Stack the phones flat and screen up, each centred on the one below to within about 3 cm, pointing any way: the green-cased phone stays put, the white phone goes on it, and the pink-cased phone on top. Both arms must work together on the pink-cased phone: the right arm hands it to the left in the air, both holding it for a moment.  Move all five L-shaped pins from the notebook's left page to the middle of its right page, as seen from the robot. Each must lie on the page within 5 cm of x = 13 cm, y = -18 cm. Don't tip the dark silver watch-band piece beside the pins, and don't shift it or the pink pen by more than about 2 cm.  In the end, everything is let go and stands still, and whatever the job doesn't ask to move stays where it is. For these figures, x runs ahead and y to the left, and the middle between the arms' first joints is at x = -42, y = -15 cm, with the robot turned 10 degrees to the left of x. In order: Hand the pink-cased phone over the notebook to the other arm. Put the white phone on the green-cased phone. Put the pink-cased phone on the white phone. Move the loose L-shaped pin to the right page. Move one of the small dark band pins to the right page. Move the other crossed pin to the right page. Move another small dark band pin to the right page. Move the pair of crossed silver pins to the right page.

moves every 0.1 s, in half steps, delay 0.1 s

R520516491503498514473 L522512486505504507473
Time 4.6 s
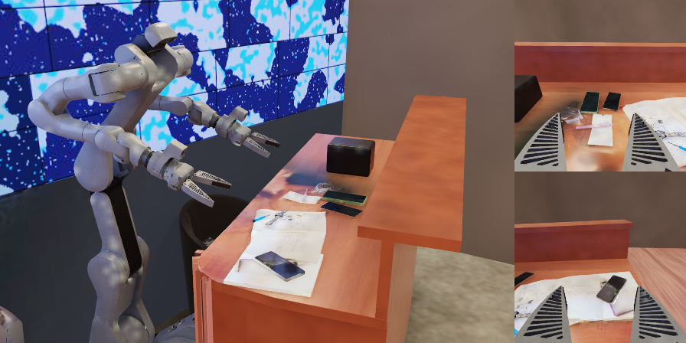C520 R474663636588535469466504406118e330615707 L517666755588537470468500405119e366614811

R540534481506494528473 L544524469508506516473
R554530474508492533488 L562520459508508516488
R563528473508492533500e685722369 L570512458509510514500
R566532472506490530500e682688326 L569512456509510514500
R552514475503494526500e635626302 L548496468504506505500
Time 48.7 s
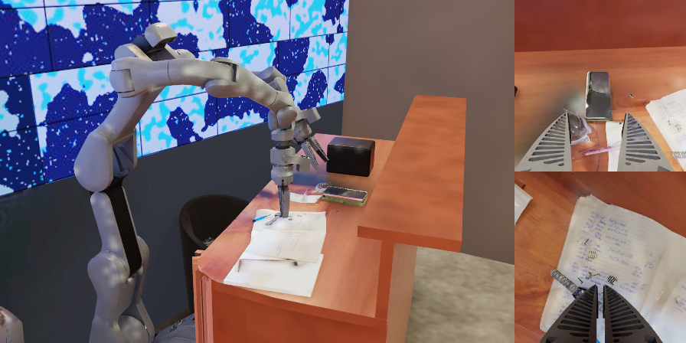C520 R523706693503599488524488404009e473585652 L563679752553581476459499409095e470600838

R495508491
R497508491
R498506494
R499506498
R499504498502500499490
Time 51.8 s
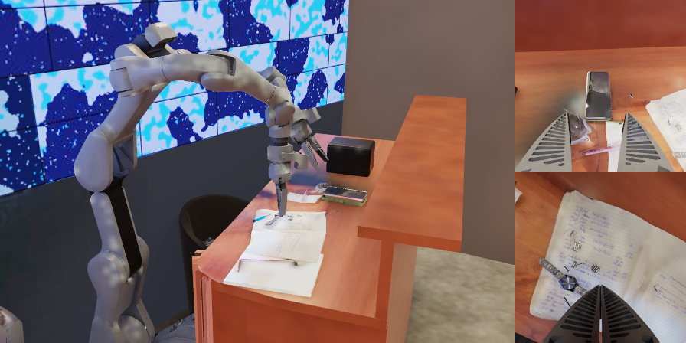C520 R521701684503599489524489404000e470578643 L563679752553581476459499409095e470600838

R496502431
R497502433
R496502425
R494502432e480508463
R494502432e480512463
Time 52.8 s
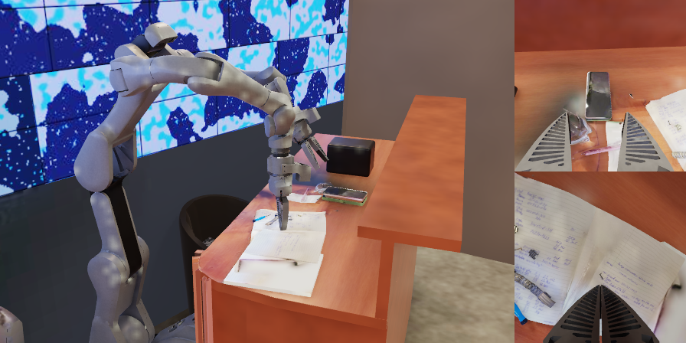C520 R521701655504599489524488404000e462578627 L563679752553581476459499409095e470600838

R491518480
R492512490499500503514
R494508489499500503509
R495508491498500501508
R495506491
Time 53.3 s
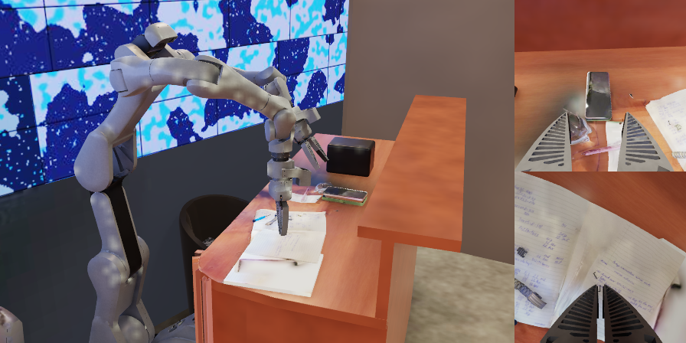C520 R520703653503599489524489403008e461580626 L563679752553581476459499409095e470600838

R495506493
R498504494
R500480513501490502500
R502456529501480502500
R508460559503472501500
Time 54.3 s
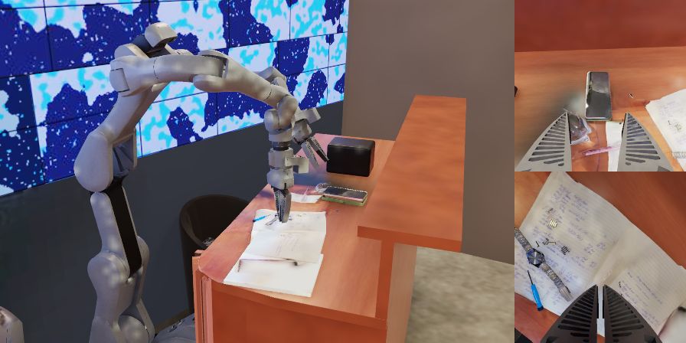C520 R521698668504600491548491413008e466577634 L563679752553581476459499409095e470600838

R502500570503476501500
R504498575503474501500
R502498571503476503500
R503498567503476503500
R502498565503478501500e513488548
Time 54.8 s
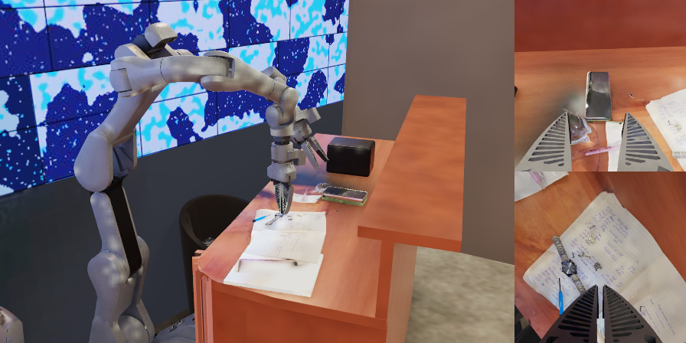C520 R522698684504600494566493425008e470579644 L563679752553581476459499409095e470600838

R501498561503480501500e513484546
R509494543500484500500
R508500533500488500500
R503506526500490500500
R500510523503490501500
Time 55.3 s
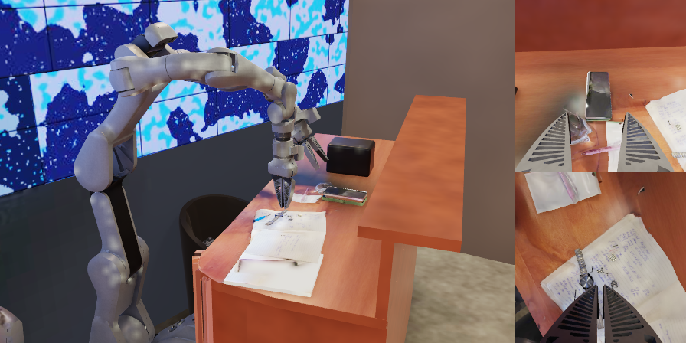C520 R523698695503600495576495435008e473578653 L563679752553581476459499409095e470600838

R499508522503492501500e502490518
R500506517500494500500e502488516
R504500518500494500500
R502500516
R502502512502496499500
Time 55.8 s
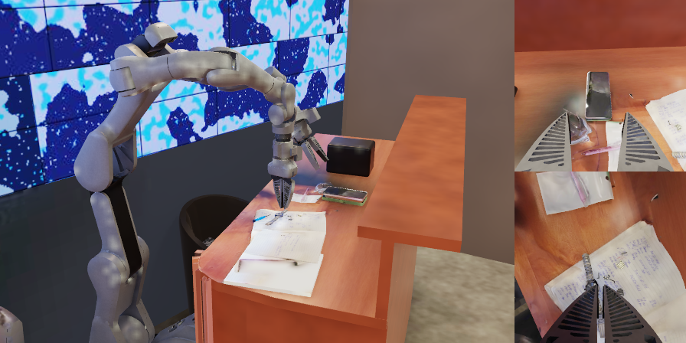C520 R523700699502600496579496439008e473578656 L563679752553581476459499409095e470600838

R500506511502494499500
R499504509
R498502505
R497502503
hold
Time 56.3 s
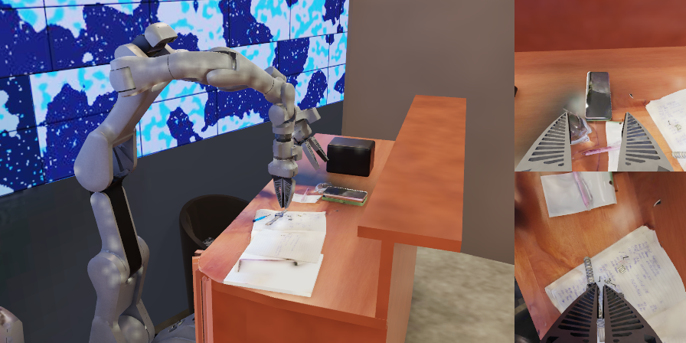C520 R524700700503600497581496441008e473579658 L563679752553581476459499409095e470600838

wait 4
R505512509498496501500
R512524517499492503500
R514532522499490503500
R514532522499490503500
R508524516499494503500
R503514509
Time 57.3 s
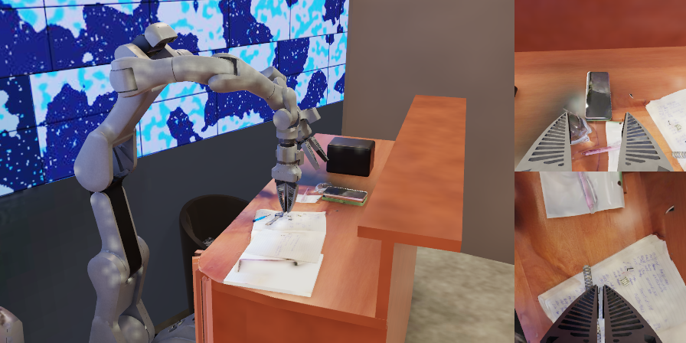C520 R526706703501600496585497447008e474584664 L563679752553581476459499409095e470600838

R501508502
R500504500e498516494
Re500516494
R496502501
R500502500
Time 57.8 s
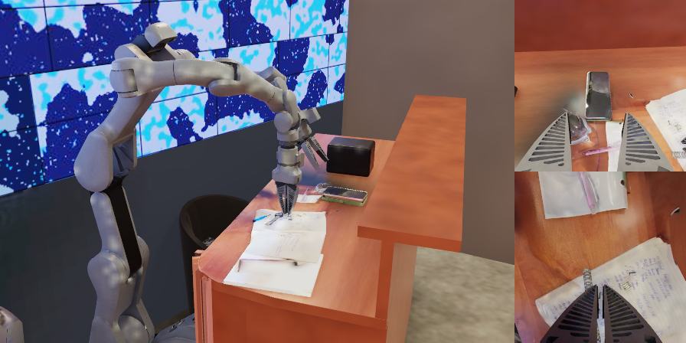C520 R527708704501600496585497447008e474587666 L563679752553581476459499409095e470600838

hold
R501500502
hold
hold
R502502499
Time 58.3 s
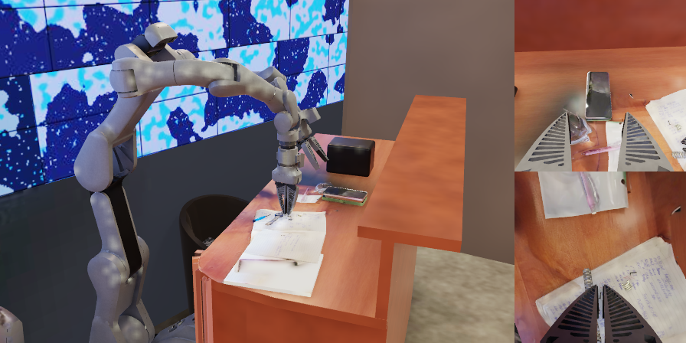C520 R526708704501600496585497447008e474588666 L563679752553581476459499409095e470600838

R501502497500500500491
R499502498500500500491
hold
hold
hold
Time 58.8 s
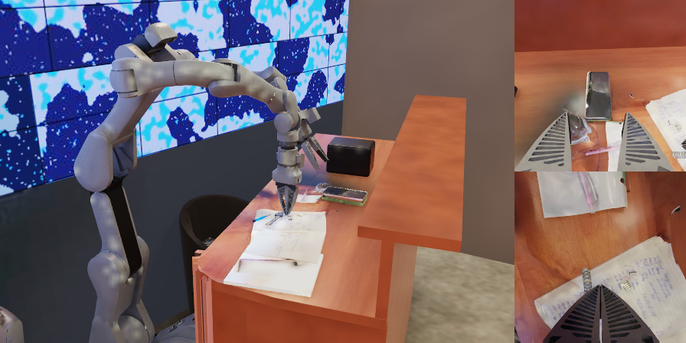C520 R527708704501600496585497447000e474588665 L563679752553581476459499409095e470600838

R499492503
R499484503
R498478488
R497476474
R498472471
R501468478e499480473
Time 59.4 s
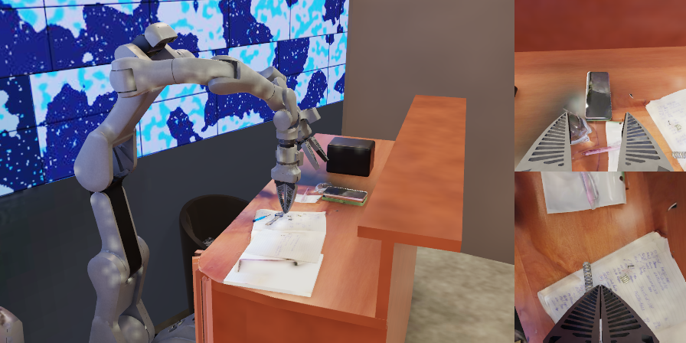C520 R525705701500600496585497448000e474585662 L563679752553581476459499409095e470600838

R502478489
R505490490
R504496494
R503496497
R503496497
R503496497
R504496499
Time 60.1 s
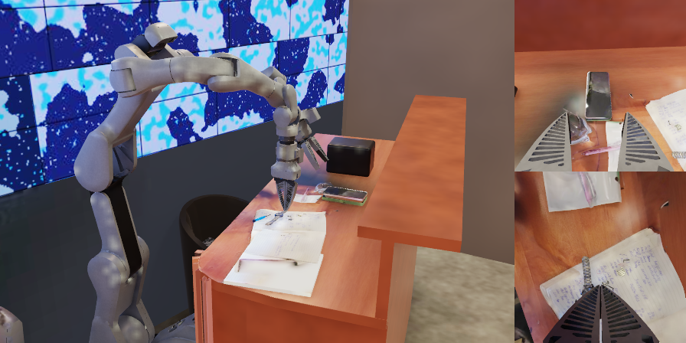C520 R525702699500600496585498447000e474583659 L563679752553581476459499409095e470600838

hold
hold
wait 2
R501496480
R505490460
R509494437
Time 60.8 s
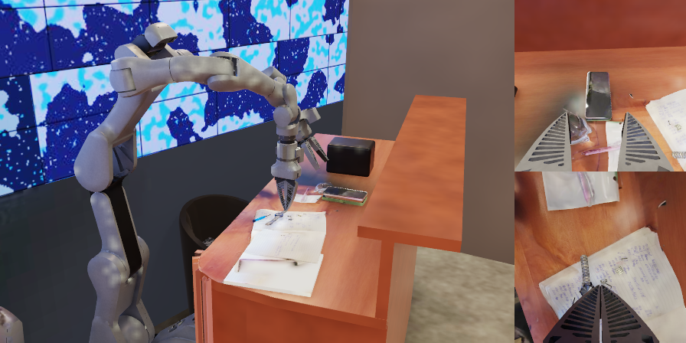C520 R526701697501600496585497447000e473582658 L563679752553581476459499409095e470600838

R511498424
R509500437
R509500437
R508502429
R507502436
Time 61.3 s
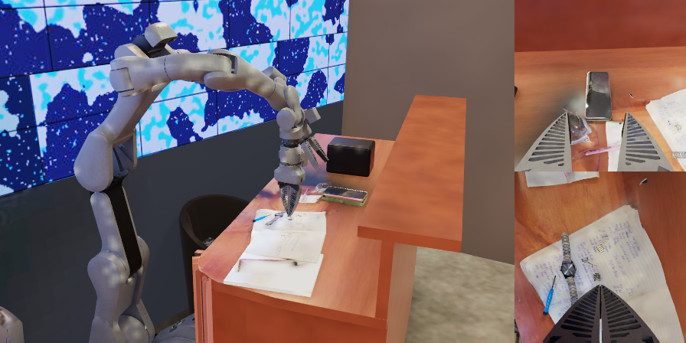C520 R528700682501600496585497448000e472578648 L563679752553581476459499409095e470600838

R507502438
R506502430
R507502438
R507502438
R506504430
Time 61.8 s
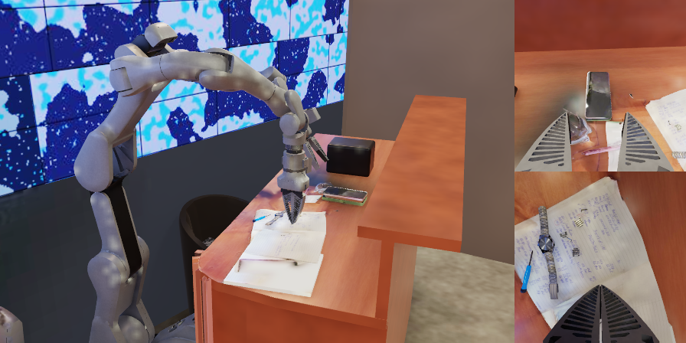C520 R530700667501600496585497448000e469576640 L563679752553581476459499409095e470600838

R507502438
R505512456
R505522460e491524480
R499522473e495524485
R493518492
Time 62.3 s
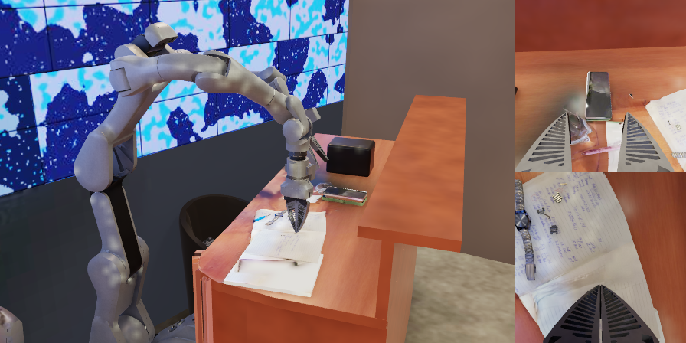C520 R532702655501600495585496448000e467577635 L563679752553581476459499409095e470600838

R496510499501502502514
R497506499500500500511
R496506501500500500510
R496504501
R498502501
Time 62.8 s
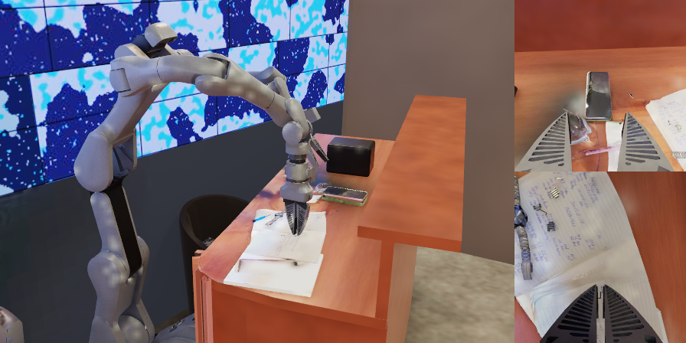C520 R532704654501600495585497447009e466579635 L563679752553581476459499409095e470600838

R496504501
R496484512500490500500
R497462522498480501500
R502460535498470501500
R503476544496464501500
R499490549496462501500
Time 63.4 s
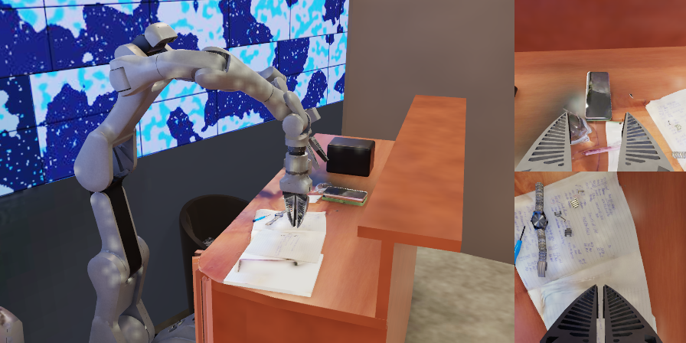C520 R531698660501600495592497460009e467574636 L563679752553581476459499409095e470600838

R498496552496462501500
R495498551496464501500
R495500551496464501500
R497498550494462502500
R497498550494462502500
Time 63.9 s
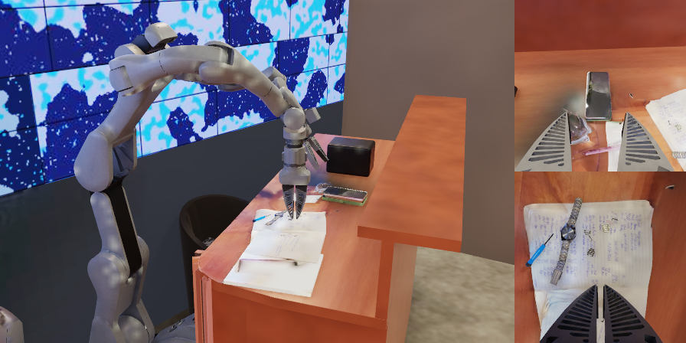C520 R531697673502600493600497491009e469571643 L563679752553581476459499409095e470600838

R495498551496462501500e508504523
R494500549496464501500e507506521
R492502554499468503500
R494502547497470503500
R497500537498476501500
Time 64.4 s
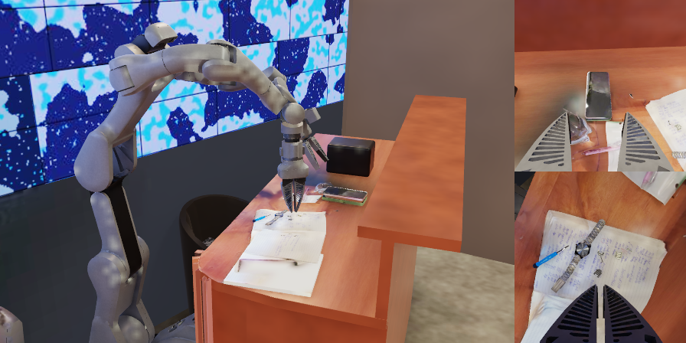C520 R531697685503599490598499521009e471571649 L563679752553581476459499409095e470600838

R499500522498486501500
R499504515498488501500
R501508515500488500500
R497510514500490500500
R497510510498492501500
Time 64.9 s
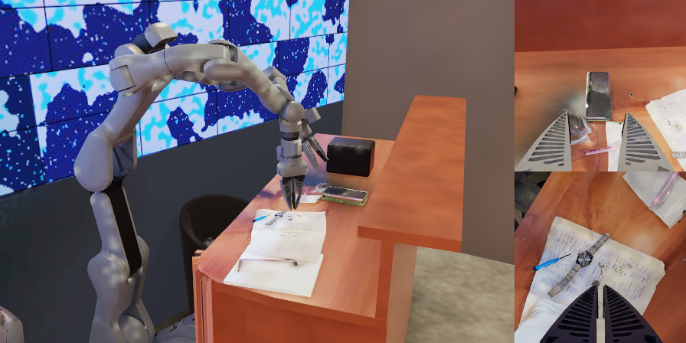C520 R531697690504599490594499533009e472571652 L563679752553581476459499409095e470600838

R499510509498492501500e503518501
R498510507498492501500e502518499
R495510508501494502500
R496508508498494501500
R498506507
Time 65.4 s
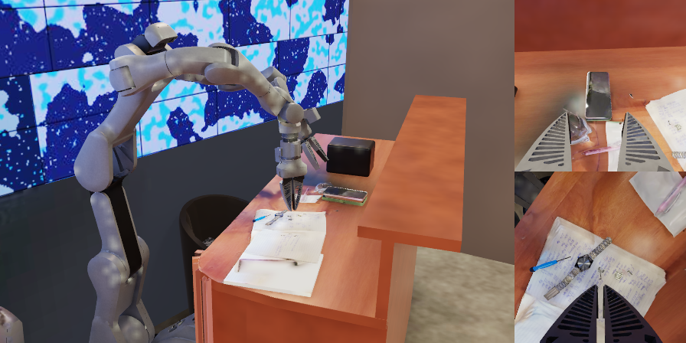C520 R531699692505599490592500539009e472574653 L563679752553581476459499409095e470600838

R497504503
hold
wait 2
R496524501499490503500
R493546505499484504500
R491540503499488504500
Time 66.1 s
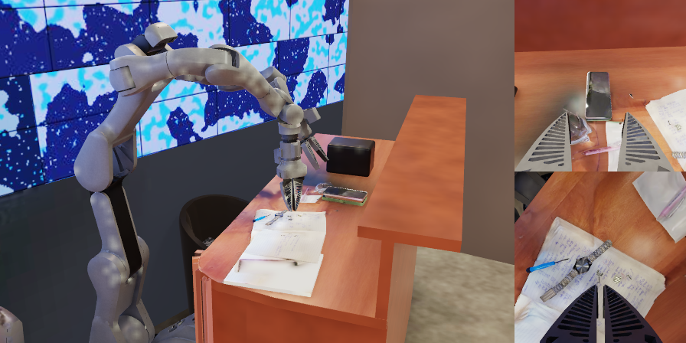C520 R531702694505599489590500544009e473575654 L563679752553581476459499409095e470600838

R494522500
R499512496e500522494
R498510494e499522492
R496508499
R497504499
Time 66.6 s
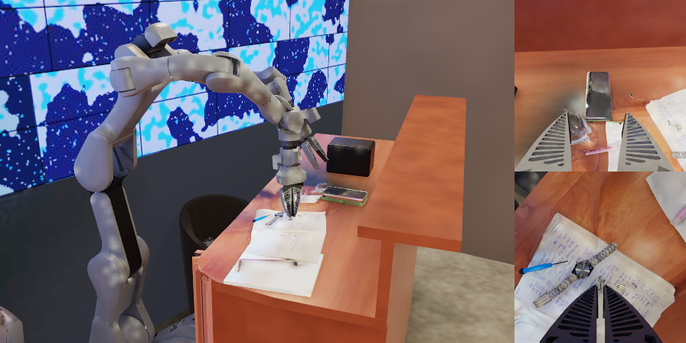C520 R530707694504599489588502547009e473581654 L563679752553581476459499409095e470600838

R500502500
hold
R500502500
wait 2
R502502499e498514494
Re498516494
R497506497501502502490
R498502501500500500490
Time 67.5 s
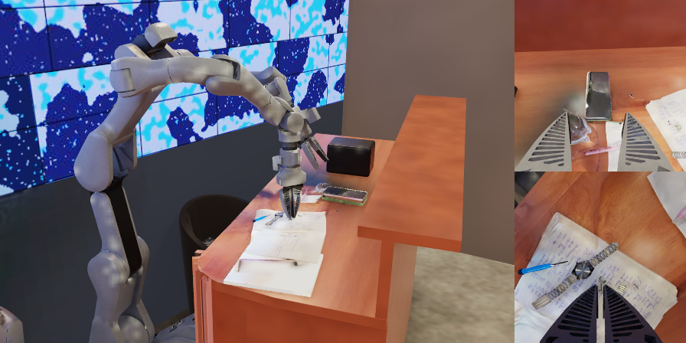C520 R530707694504599489588502547005e473583653 L563679752553581476459499409095e470600838

hold
hold
hold
hold
R500492500
R500484500
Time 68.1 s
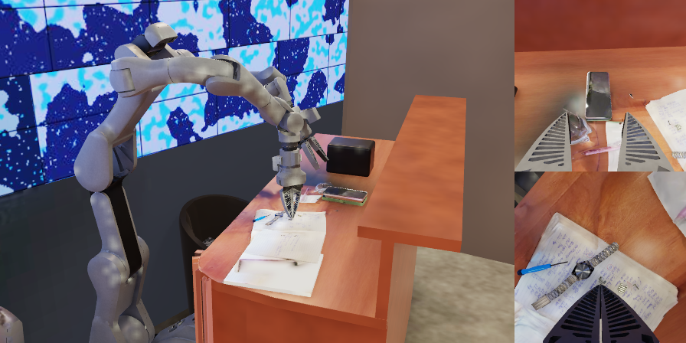C520 R530708694504599489588502547000e473583653 L563679752553581476459499409095e470600838

R502478487
R504474475
R504472475
R504470477
R504480488
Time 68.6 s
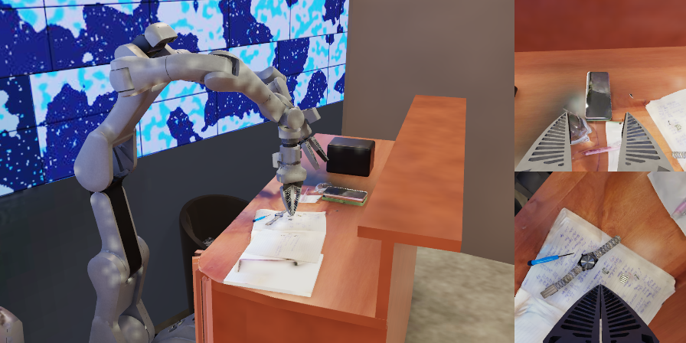C520 R530703690504599489588502547000e472579650 L563679752553581476459499409095e470600838

R502490495
hold
hold
R497494480
R496490461
R499492439
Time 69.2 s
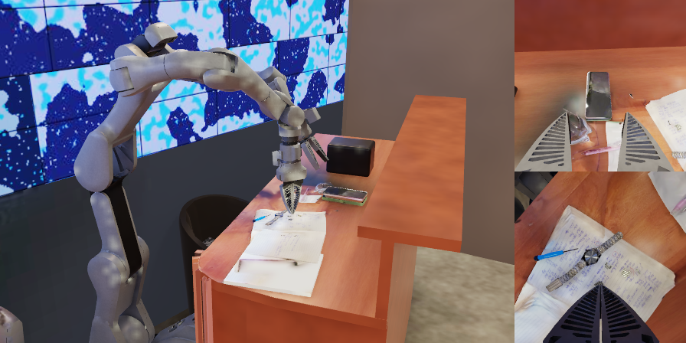C520 R530701687503599490588502547000e471577647 L563679752553581476459499409095e470600838

R500496423
R500498441
R500498441
R498498430
R499498439e481502460
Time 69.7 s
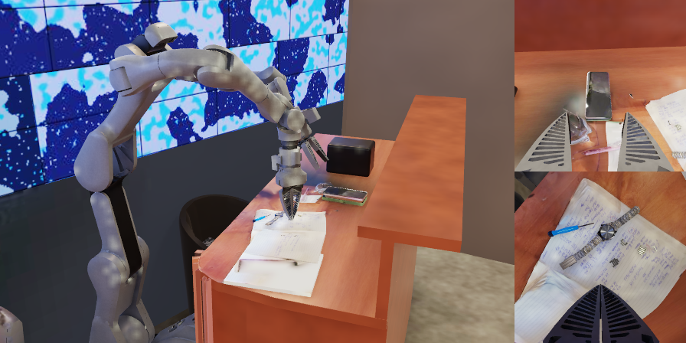C520 R528700673503599490588502547000e468574638 L563679752553581476459499409095e470600838

R500498441e479504461
R494500436
R493502445
R498498441
R498500429
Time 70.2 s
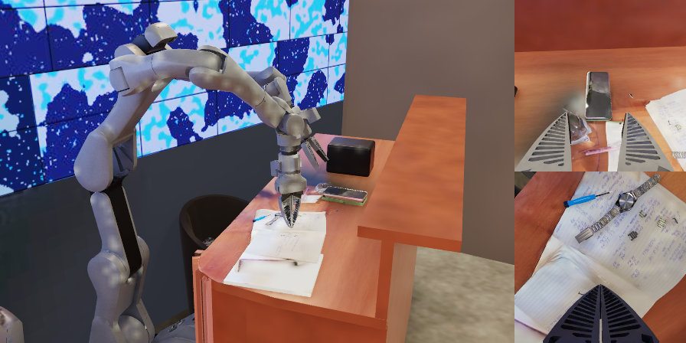C520 R527700659503599490588502547000e463573629 L563679752553581476459499409095e470600838

R498500441
R500508460
R502518463
R500518470e491522486
R496514484e495520491
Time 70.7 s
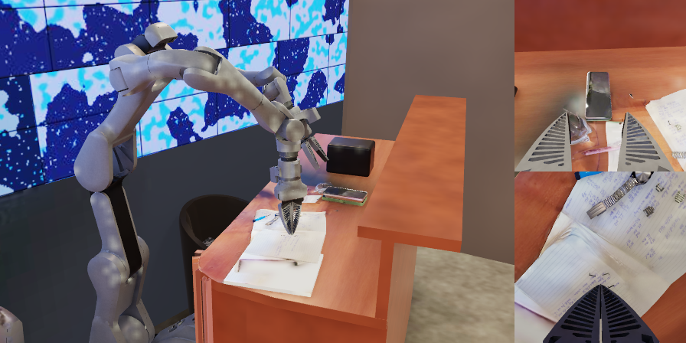C520 R527702648504599489588502547000e459573624 L563679752553581476459499409095e470600838

R499506496501500502514
R501502497500500500509
R503502501500500500508
R503502501
hold
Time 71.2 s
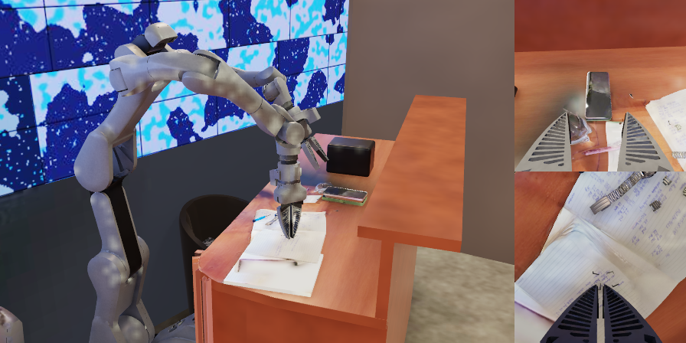C520 R526703646503599490589502546008e459575623 L563679752553581476459499409095e470600838

hold
R507476521498488501500
R514452539498476501500
R524460561497474499500
R526482567497476499500
